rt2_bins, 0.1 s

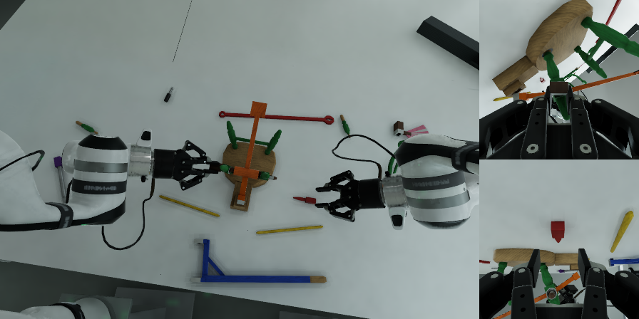R 407 -193 47, 3 77 -64, -100 4 1, 45. L 432 115 104, 25 -89 -39, 78 -5 62, 22. Camera 140 8 756, 45 5 -89, 14 -99 1

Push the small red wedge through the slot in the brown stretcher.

0 128 129 126 128 128 128 122 128 128 128 128 128 128 254
